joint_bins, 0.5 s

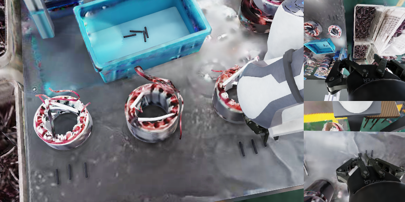R joints 4 -10 -3 -172 0 149 3, 250 -297 49, -23 1 -97, 6 100 -1, 20. L joints 1 -63 8 -160 5 126 4, 348 353 394, 47 0 -88, 2 100 1, 88. Camera -1 4 856, 44 -8 -89, -25 -97 -3

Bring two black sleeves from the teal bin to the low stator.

140 129 137 165 137 103 143 83 128 128 128 128 128 128 128 255
